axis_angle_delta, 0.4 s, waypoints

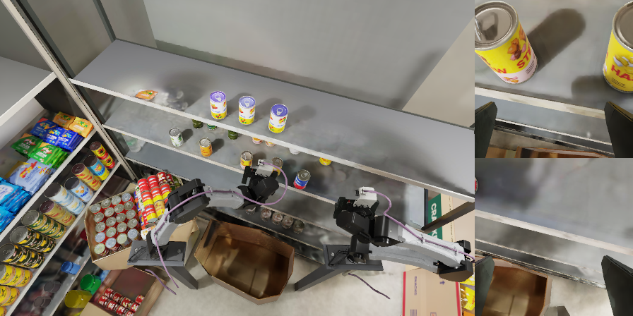R 156 -357 149, 90 -8 -43, -9 -100 0, 87. L 326 -10 88, 95 -8 -30, -12 -98 -13, 87. Camera -242 69 1100, 54 1 -84, 2 -100 0

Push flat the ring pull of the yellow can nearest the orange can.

right position: 0.0 0.0 0.0; rotation: -0.30 -0.75 -0.58 0.3
left position: 4.3 2.9 1.8; rotation: 0.96 -0.12 0.26 24.3; gripper: 8.7
